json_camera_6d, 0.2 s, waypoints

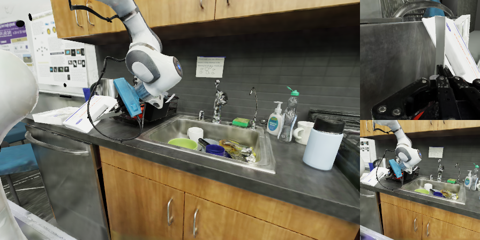R -272 -42 668, -78 39 49, -45 -89 0, 3. Camera 280, 2 -96 -29
{"arm": {"position": [-0.272, -0.042, 0.668], "rotation": [-0.433, 0.219, -0.874, -0.448, -0.894, -0.002], "gripper": 0.003}}

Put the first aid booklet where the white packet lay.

{"arm": {"position": [-0.270, -0.035, 0.670], "rotation": [-0.429, 0.218, -0.877, -0.434, -0.901, -0.012], "gripper": 0.000}}
